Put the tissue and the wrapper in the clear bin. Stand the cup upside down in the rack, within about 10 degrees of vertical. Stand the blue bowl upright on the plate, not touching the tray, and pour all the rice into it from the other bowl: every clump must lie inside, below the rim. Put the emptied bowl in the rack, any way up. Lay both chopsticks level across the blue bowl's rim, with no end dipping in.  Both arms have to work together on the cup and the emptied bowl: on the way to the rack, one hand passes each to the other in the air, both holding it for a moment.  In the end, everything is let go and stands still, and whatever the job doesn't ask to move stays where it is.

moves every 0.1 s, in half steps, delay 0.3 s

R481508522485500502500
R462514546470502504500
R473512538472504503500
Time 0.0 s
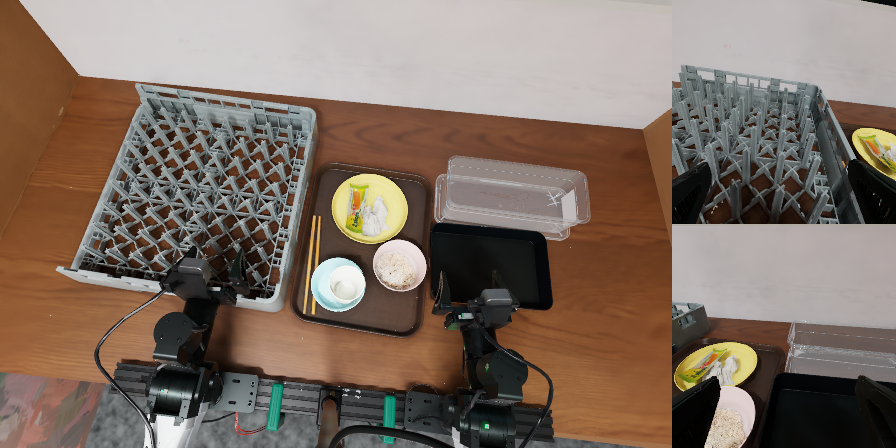C568 R566681297500508600600498500093 L447684309512513598599487489091

R484492543477514502495
R479480554478514504495
R481476547484510506500
R480480550481512507500
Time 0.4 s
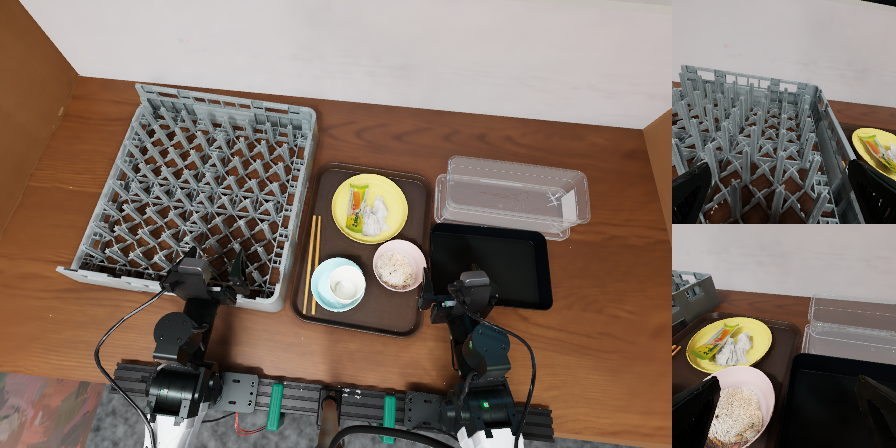C568 R559688302497527596600499504091 L447684309512513598599487489091

R467482557477510508500
R470478550483508508500
R469486552481508507494
R461486558475508508494
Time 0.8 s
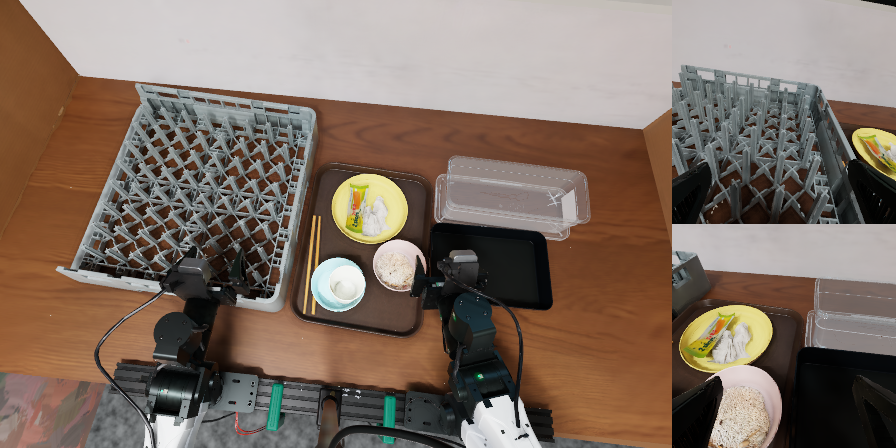C568 R554689310498544590600499502089 L447684309512513598599487489091

R464476554485506508500
R460484555481506509500
R456488562475506510500
R460484555483504508500
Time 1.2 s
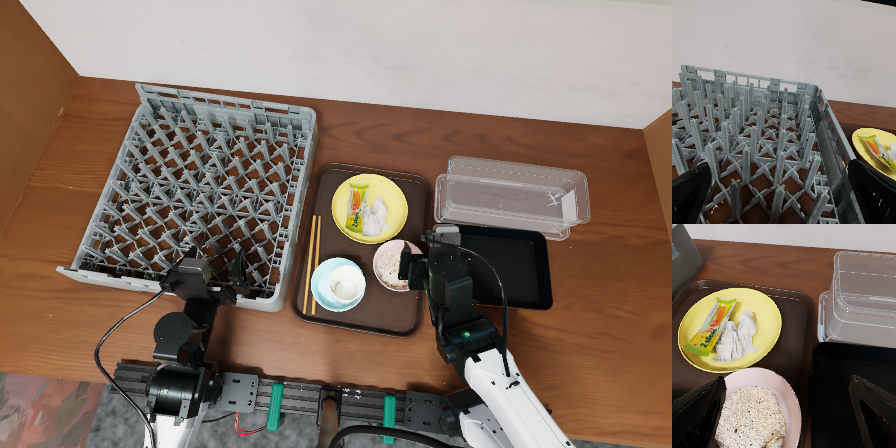C568 R549692316500560580600500500084 L447684309512513598599487489091

R455486558483504510494
R446492560474504511494
R452490555482502512500
R447492558482502514500
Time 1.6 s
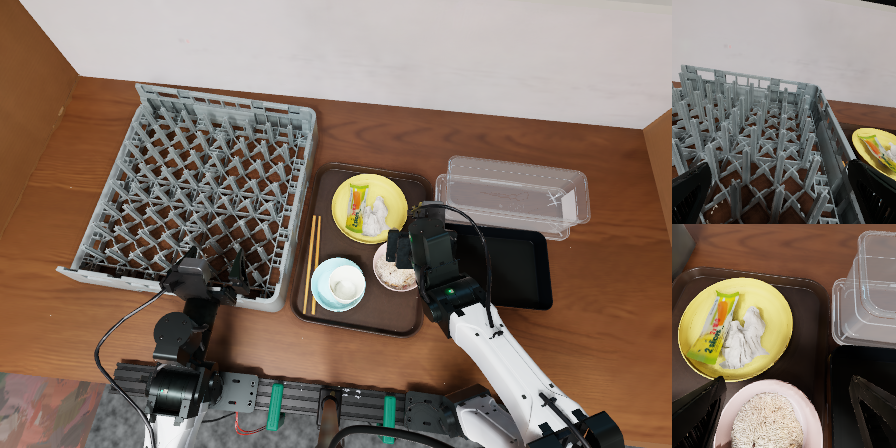C568 R545694323502572570600500497082 L447684309512513598599487489091

R442496561474502511500
R447494556482500512500
R443496557480500513494
R440498558472502513494
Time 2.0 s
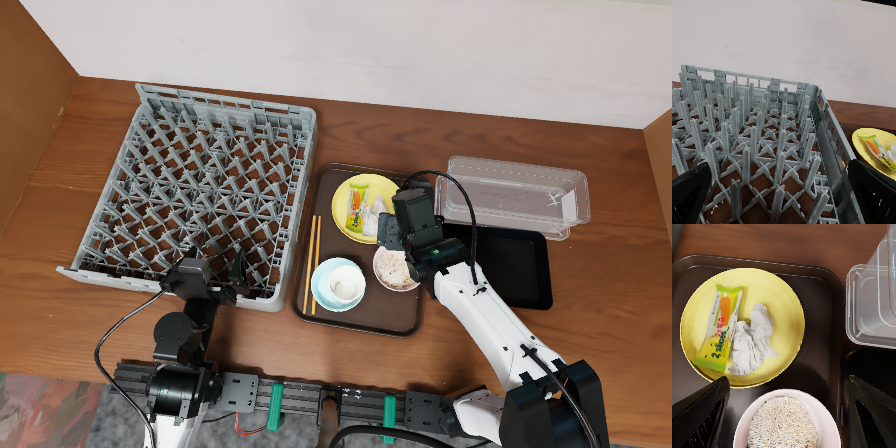C568 R539695331503583555600500494079 L447684309512513598599487489091

R445496557482502512500
R440504558480502513500
R438506558470502510500
R445502555480500511500
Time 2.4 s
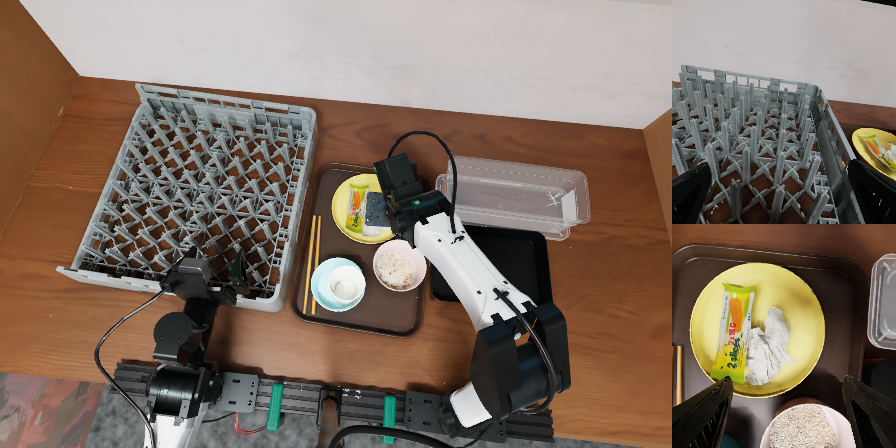C568 R533697339501591542600502493075 L447684309512513598599487489091

R443508555480502513494
R444506547476502512494
R443506555482502512500
R456524538487500509500
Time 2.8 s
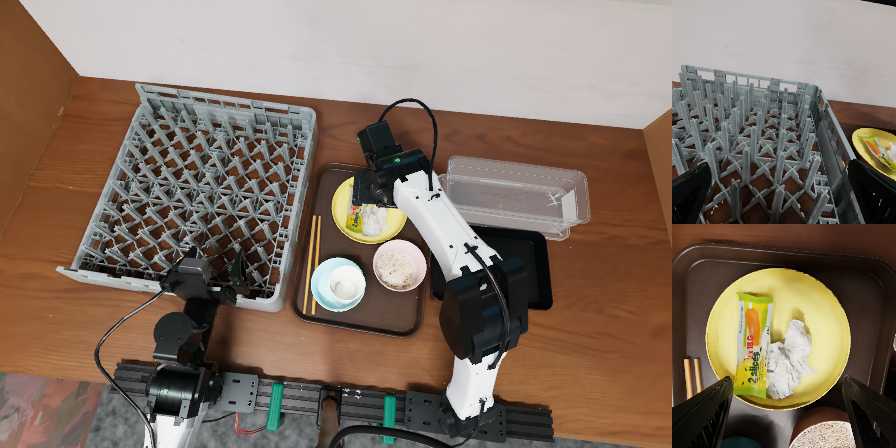C568 R528699344501597525600501492072 L447684309512513598599487489091

R467530522490500508500
R473530515490500506500
R478528513493500504500
R480526511495500503500
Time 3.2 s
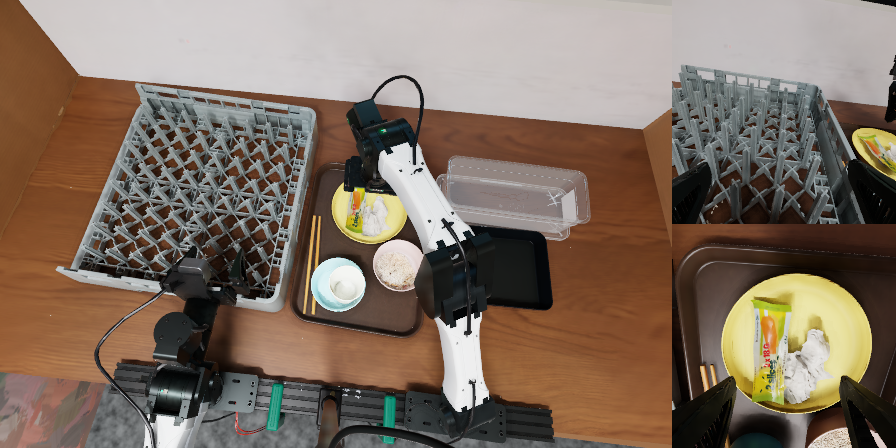C568 R523701351499599515599503490070 L447684309512513598599487489091

R481522507495500503500
R483520508
R481522509495500503500
R483524508495500503500
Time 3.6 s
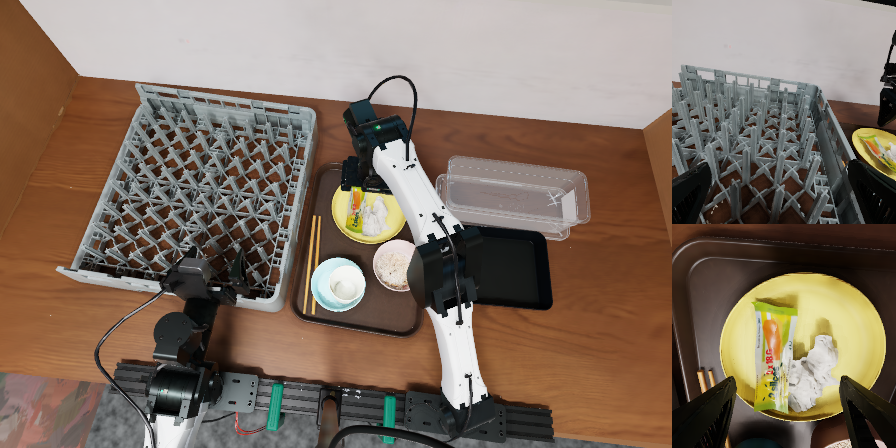C568 R522705352499599510600502490070 L447684309512513598599487489091

R483520508
R484514504
R484506506
R484504506
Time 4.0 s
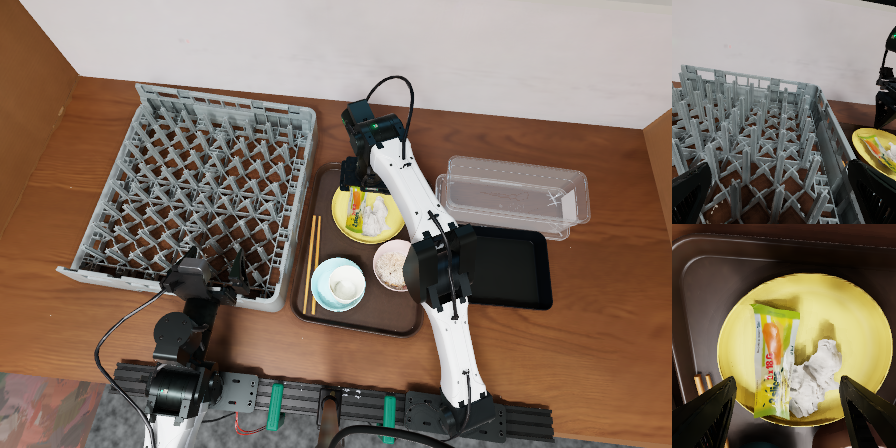C568 R522708352500600508600501490070 L447684309512513598599487489091

R484506504
R485508502
R487508503
R485508502
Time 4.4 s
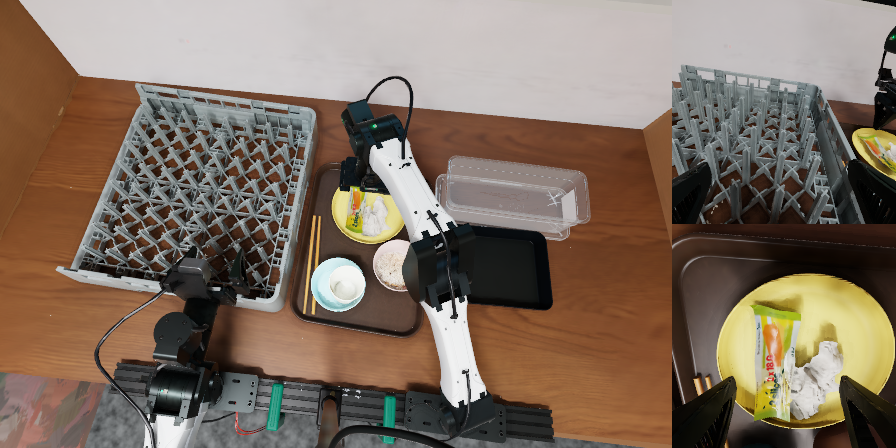C568 R522707353499600508600502490070 L447684309512513598599487489091

R485508502
R485508502
R485508502
R487508503
R485508502
R487508501
R487506503
R489506501
R489504501
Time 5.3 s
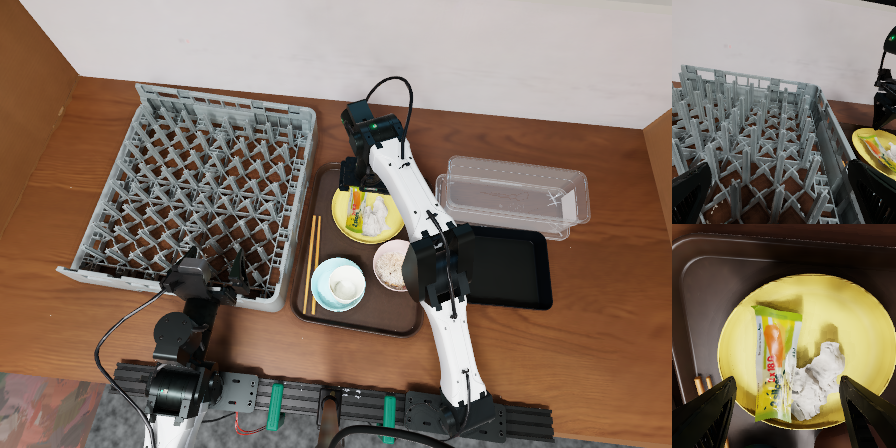C568 R521708353499600508599502490070 L447684309512513598599487489091

R489506501
R489506501
R489506501
R489506501
R489506501
R489504501
R493502502
R497498503
R499498502
hold
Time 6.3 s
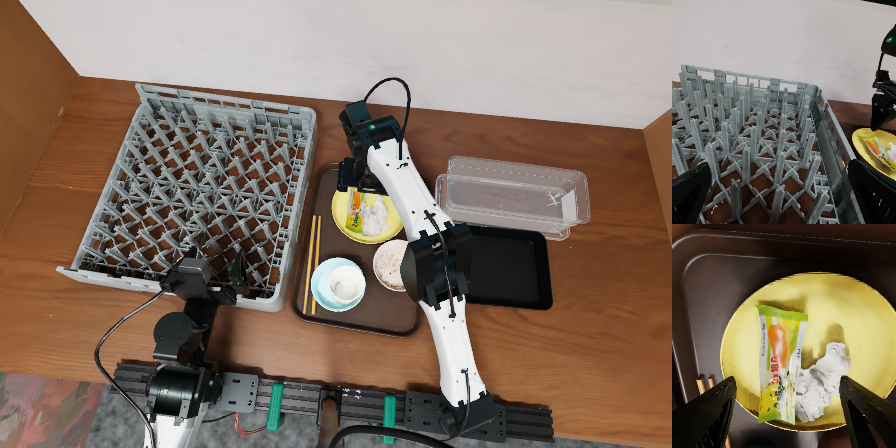C568 R520709353498600508599503490070 L447684309512513598599487489091

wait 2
R495526496501502496500
R490546493502502492500
R492554485501502490500
R498540485503500490500
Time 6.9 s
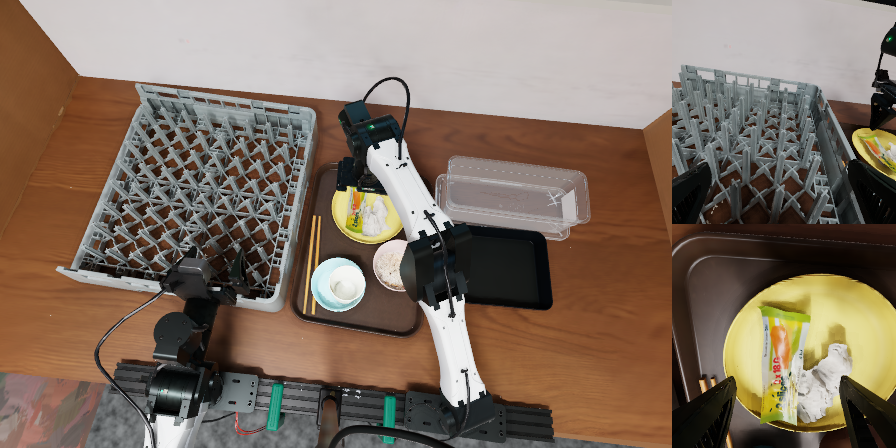C568 R519709354497600509599504490070 L447684309512513598599487489091

R506526493505502491500
R511512497504502493500
R510498503506502493500
R510498503505502495500
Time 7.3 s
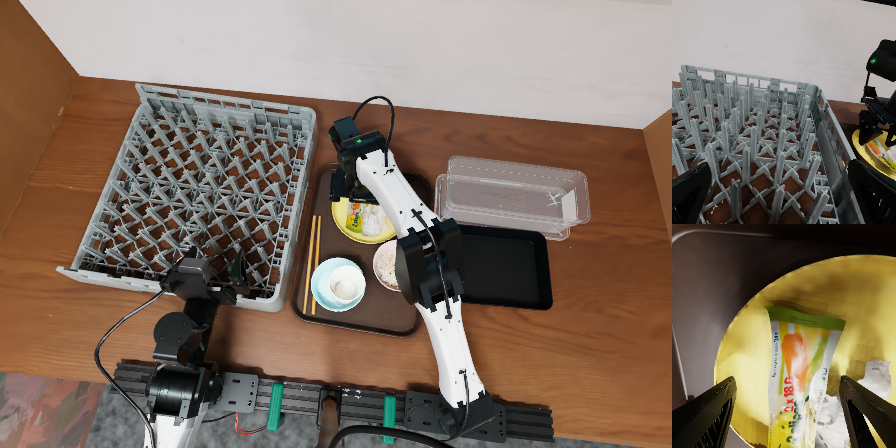C568 R516721351500600507600501491070 L447684309512513598599487489091

R508502500505500495500
R509504498
R509504498
R508502500
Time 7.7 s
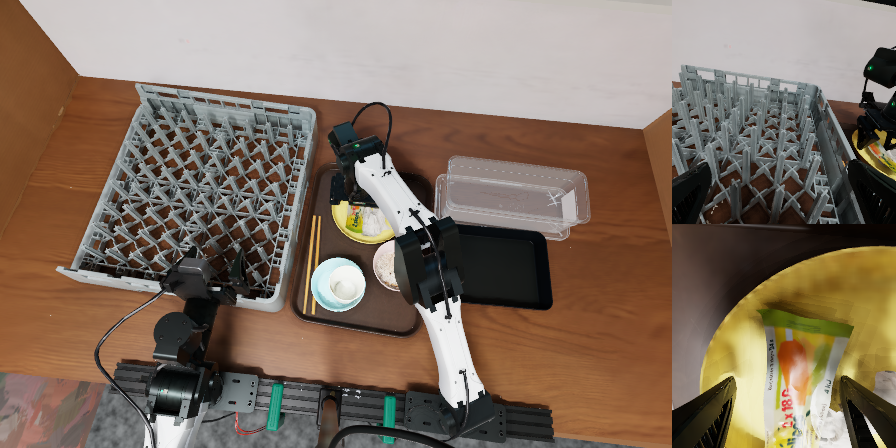C568 R517723351501600508599500490070 L447684309512513598599487489091

R508504500
R511504499
R511504497
R512504495
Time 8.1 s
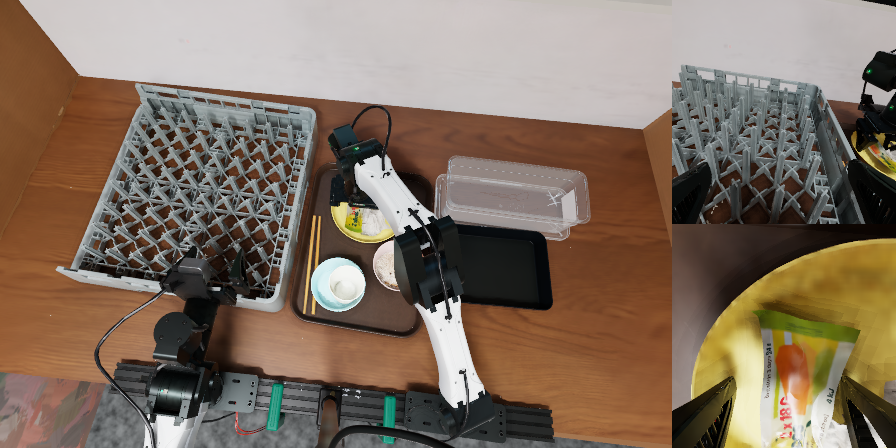C568 R517724352500600509599501490070 L447684309512513598599487489091

R511504497
R511504497
R509504496
R511504497
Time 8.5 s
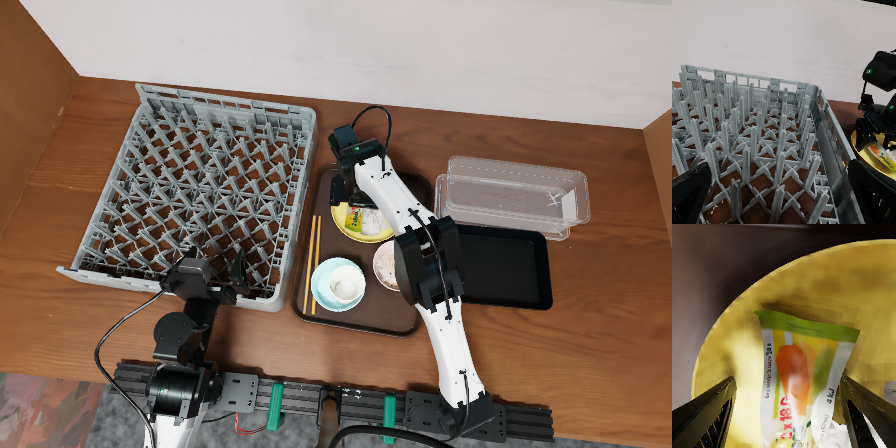C568 R516724352500600509599501490070 L447684309512513598599487489091

R511504497
R505502497501500498500
R500500500500500500500
R500500500500500500494
R499500502500500500494
R502500501501500498488
R503500503501500498488
R504500501501500498488
R501500502501500498488
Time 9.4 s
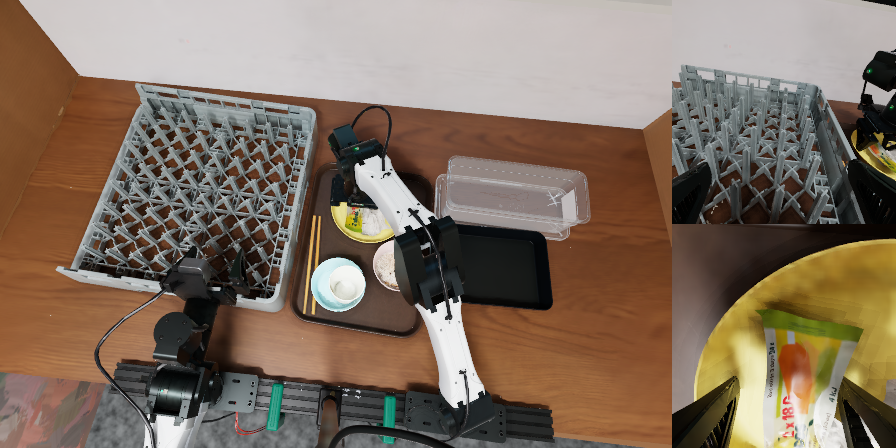C568 R516724352500600509599501490060 L447684309512513598599487489091

R504500501501500498488
R503500503501500498488
R504500501501500498488
R503500503501500498488
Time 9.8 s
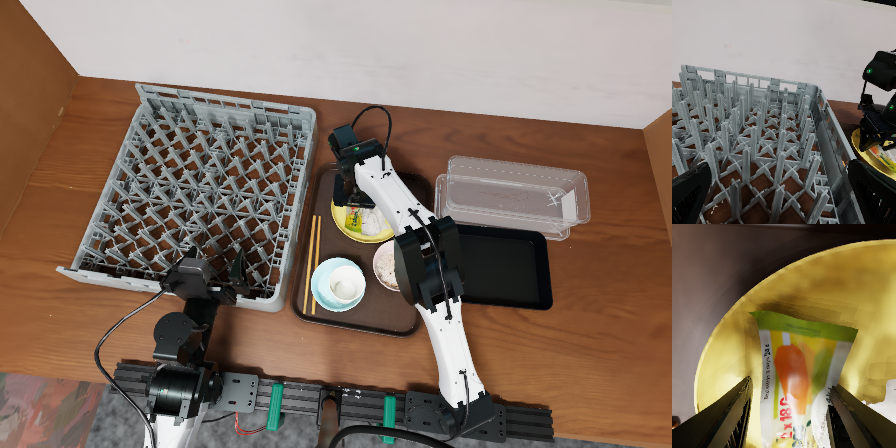C568 R516724352500600509599501490043 L447684309512513598599487489091

R504500501501500498488
R504500501501500498488
R504500501501500498494
R504500501501500498494
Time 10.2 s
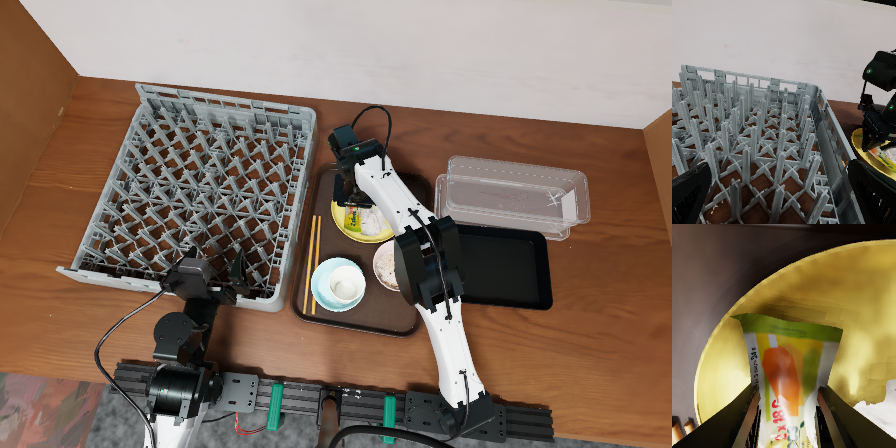C568 R516724352500600509599501490033 L447684309512513598599487489091

R504500501501500498494
R504500501501500498504
hold
hold
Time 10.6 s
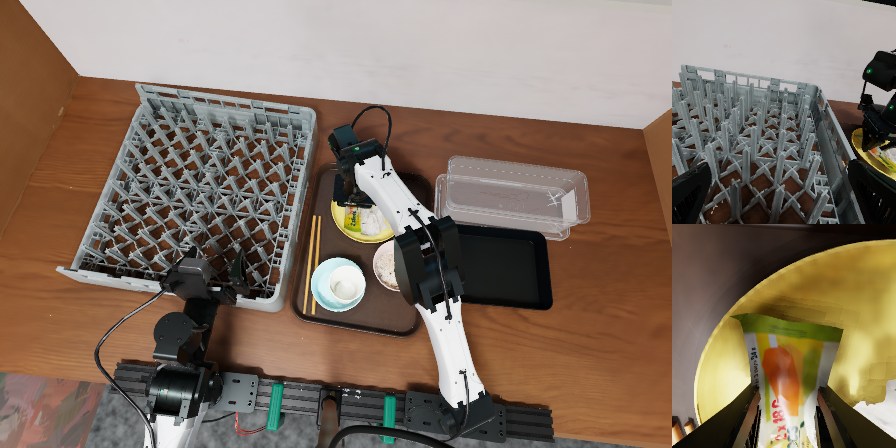C568 R516724352500600509599501490033 L447684309512513598599487489091

R504454501
R506408502501502498500
R524380511509514505500
R542376520516526509500
R570376509514538510500
R593354515519548514500
R569374521521538514500
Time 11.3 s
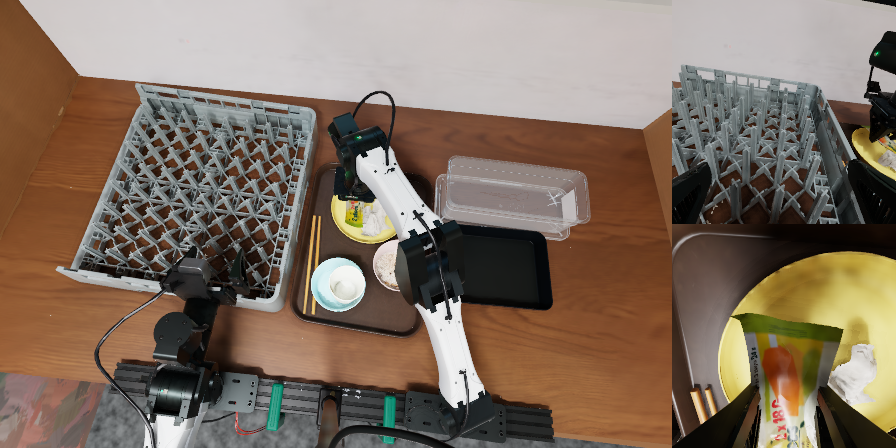C568 R518714350501600506599500487033 L447684309512513598599487489091

R567382514521538514500
R569394507517542515500
R579406499513548514500
R593412503515554514500
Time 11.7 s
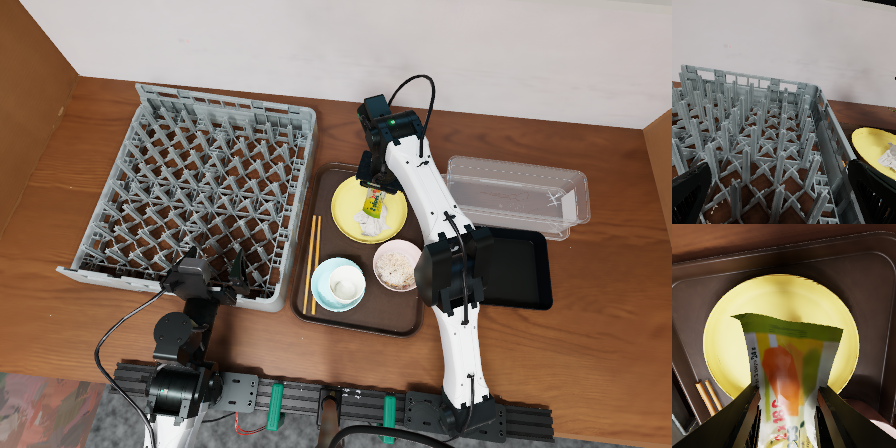C568 R531700352500599511594504467033 L447684309512513598599487489091

R593432503513556512500
R586452495509556511500
R583470492505554512500
R585478492505556512500
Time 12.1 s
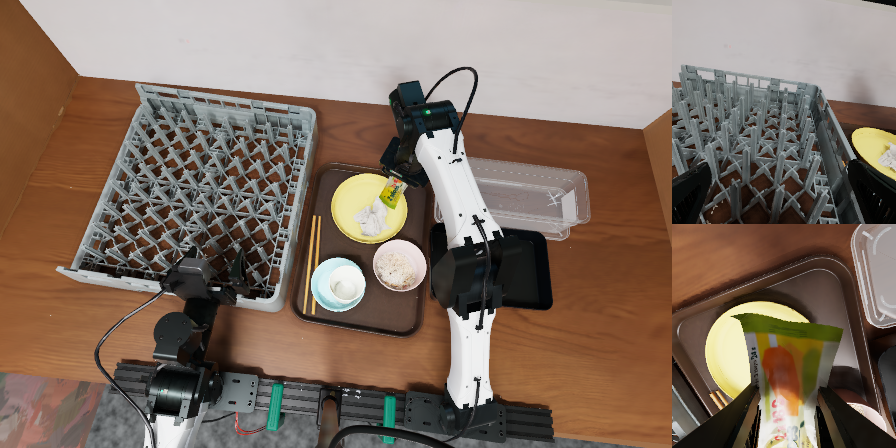C568 R544691353500599515583509445033 L447684309512513598599487489091

R586476495506556510500
R585472494508556510500
R585470494508556510500
R585470492508556508500
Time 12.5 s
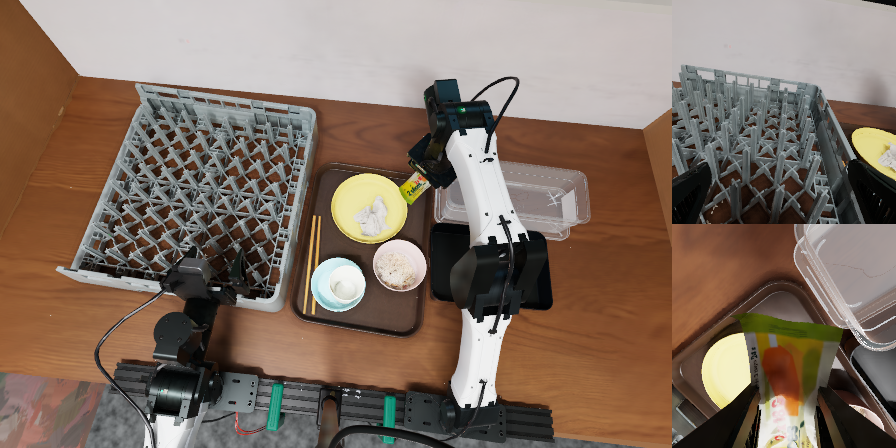C568 R557692352501599514565510424033 L447684309512513598599487489091

R585472492508556508500
R585472492508556508500
R585474494508556508500
R586476495508556508500
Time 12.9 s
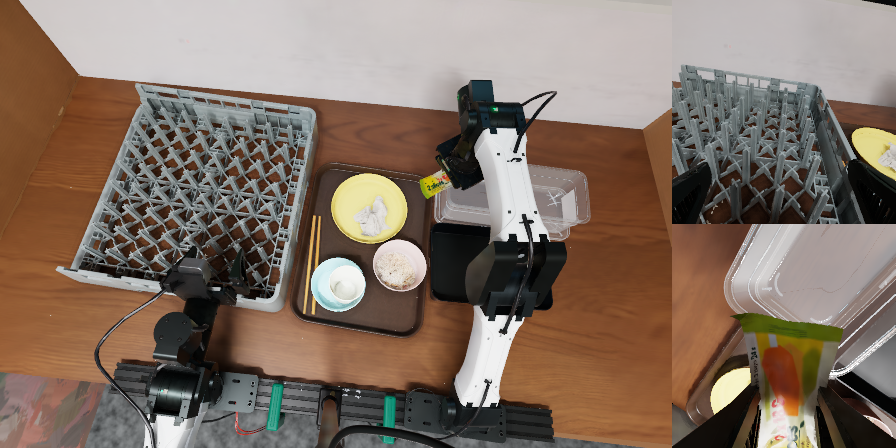C568 R570692352502599513541511409033 L447684309512513598599487489091

R585478499506556508500
R585484499504556509500
R575510500500550508500
R565532499496544507500
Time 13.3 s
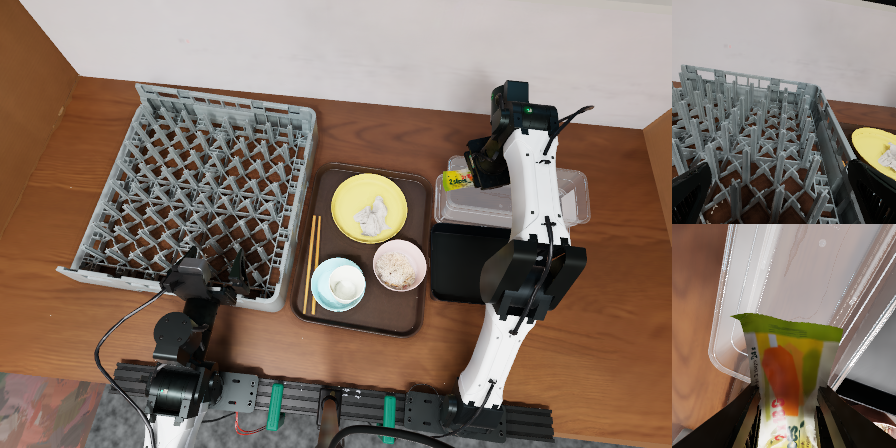C568 R583690351504599514514513402033 L447684309512513598599487489091

R542558497491532504500
R528572497489522501500
R518556497492514500500
R513566489486508498500
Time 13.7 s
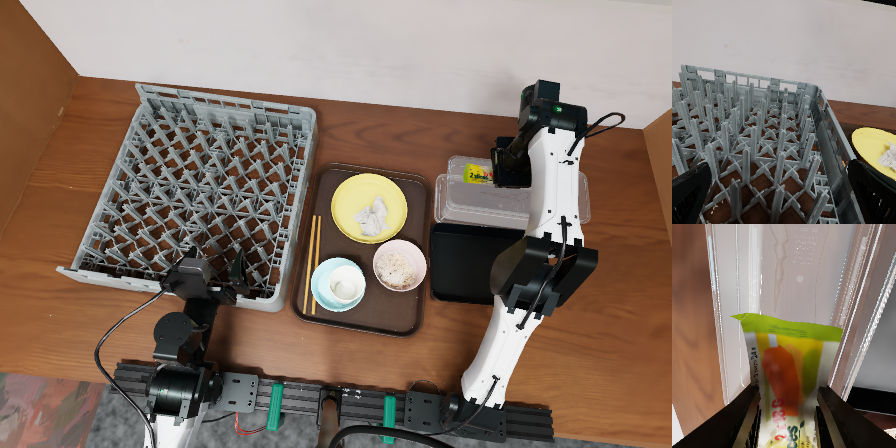C568 R593694351504599511492511401033 L447684309512513598599487489091

R513570489487506496500
R513574489485506496500
R512556487487504496500
R511546491488504497500
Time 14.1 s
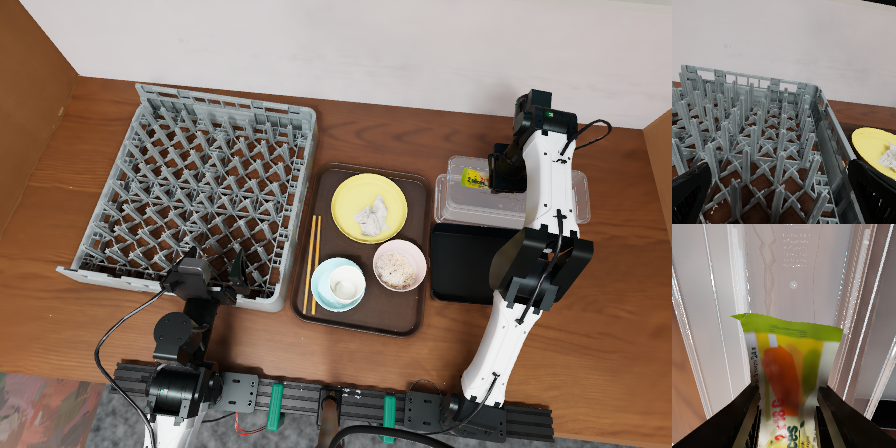C568 R594703352505600507488508401033 L447684309512513598599487489091

R510538492493504496500
R510538494493504496500
R508536492493502496500
R507534491492502498500
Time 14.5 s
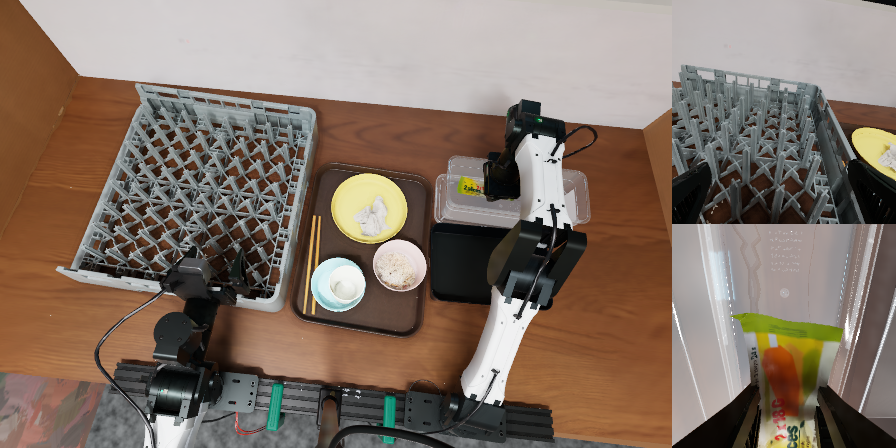C568 R595710351506600502487502401033 L447684309512513598599487489091

R505532491492502498500
R505532491492502498500
R504530493493502496500
R504528493495502496500
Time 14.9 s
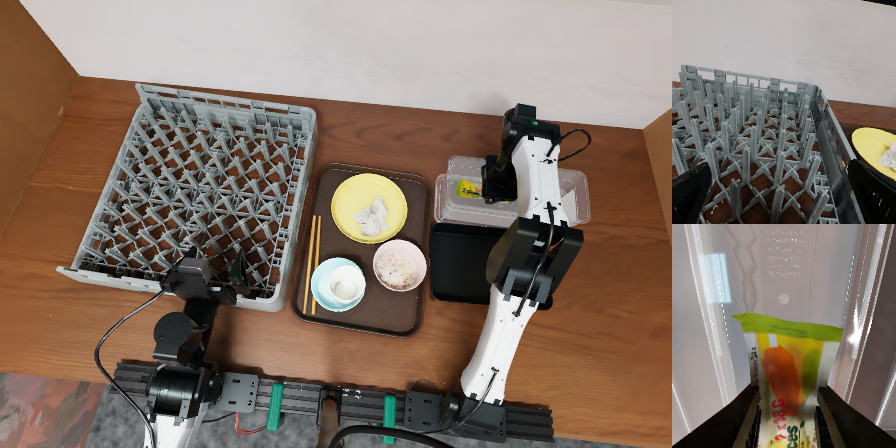C568 R595714351506600499486500401033 L447684309512513598599487489091

R504522495
R502516492
R502514492
R502514492
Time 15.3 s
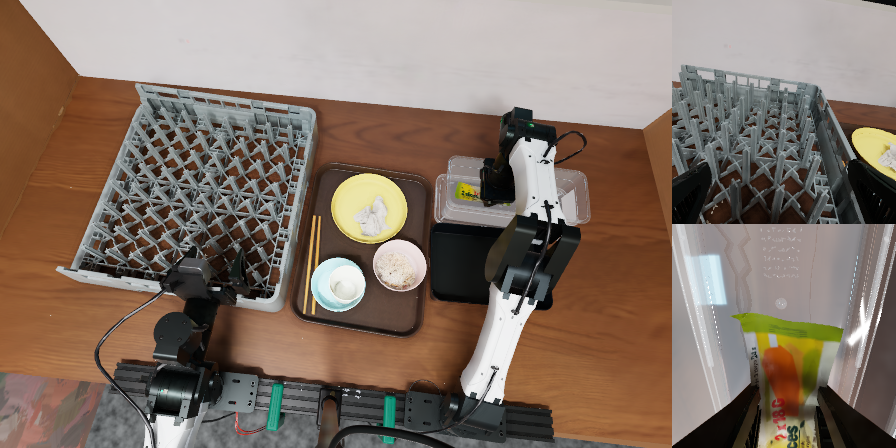C568 R596717351507600498485499401033 L447684309512513598599487489091

R500514494
R500512494
R502512492
R502512492
R502512492
R500512494
R502512494
R502510494
R500510494
R500510494
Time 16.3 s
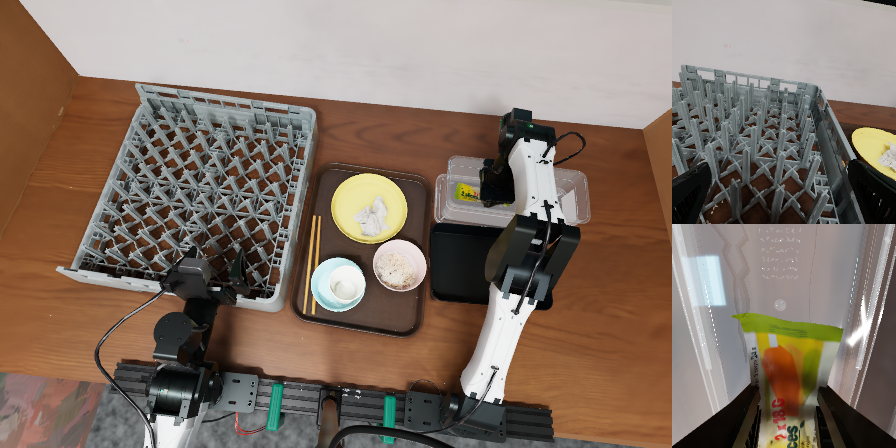C568 R596717351507600498485499401033 L447684309512513598599487489091

R499508496
R501506496
R501504498
R501504498
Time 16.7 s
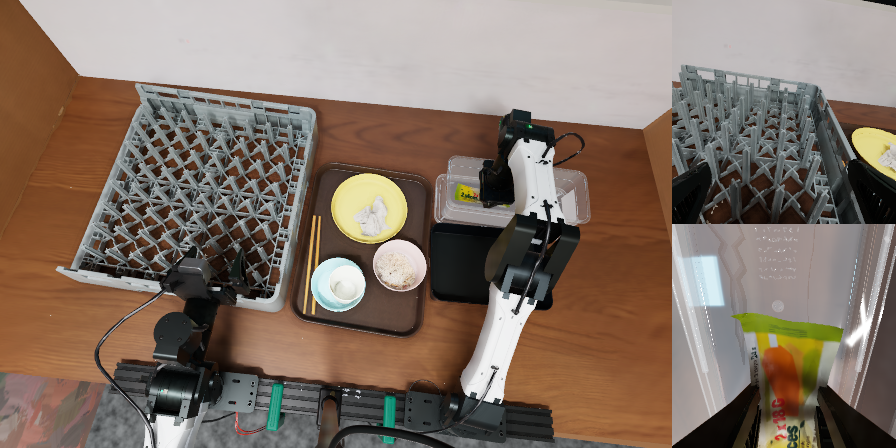C568 R596718350507600497485498401033 L447684309512513598599487489091

R501504498
R501504498
R501506498
R501504498
R499504498
R499504498
R499504498
R499504498498500499514
R499504498498500499510
R499504498498498499505
hold
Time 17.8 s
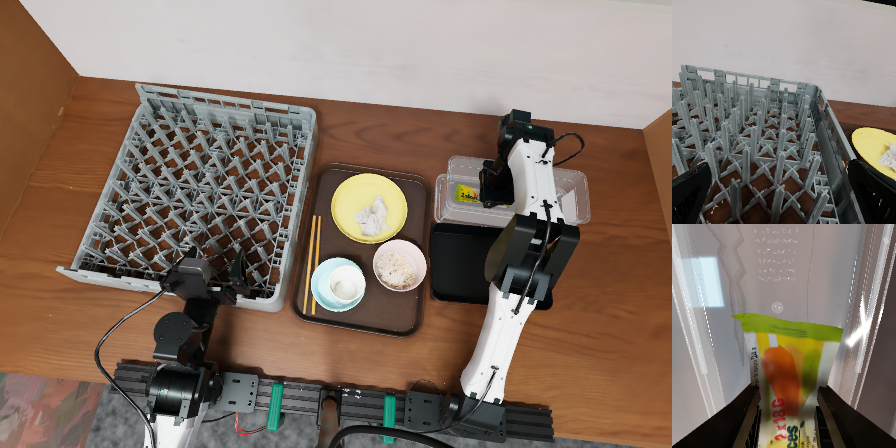C568 R596718350508600497485498401035 L447684309512513598599487489091

hold
hold
R499454502508498502500
R499406504515498504500
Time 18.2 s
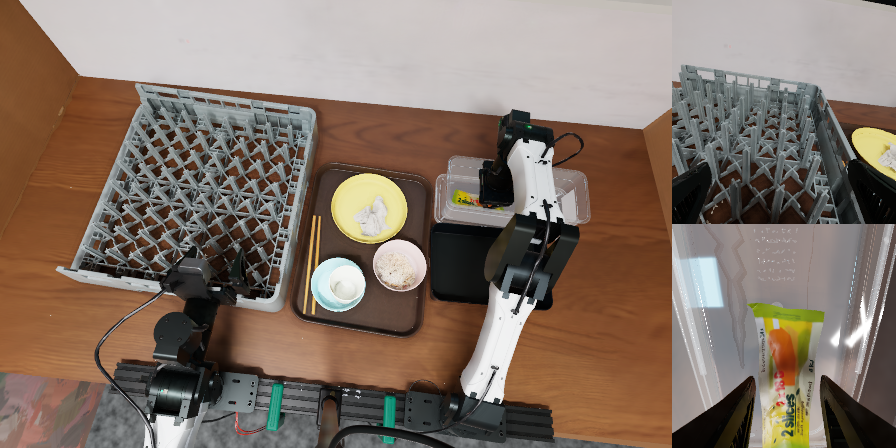C568 R596718350508600496485498401043 L447684309512513598599487489091

R501360513524498504500
R504316524536498506500
R505340528536498504500
R496356522534492503500
R490376508528488504500
R469404500522472504500
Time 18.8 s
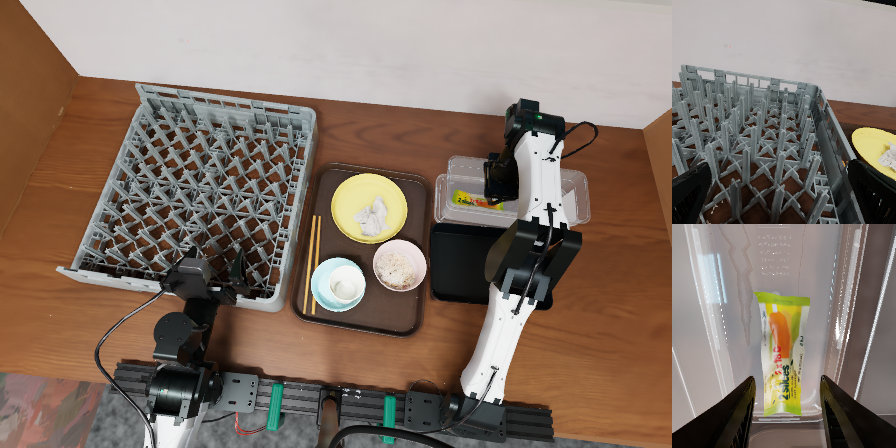C568 R595703352506600502486503401043 L447684309512513598599487489091

R452420495520460501500
R437438487515450500504
R425454485511442499500
R423464485509440498505
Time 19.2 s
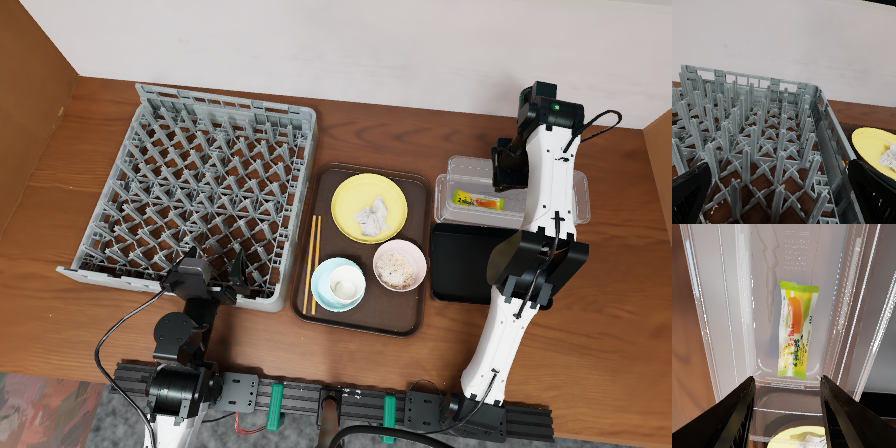C568 R593694351505600509494509401043 L447684309512513598599487489091

R428466482507440498500
R430462483509442498500
R431460485511442497500
R431460485511442497505
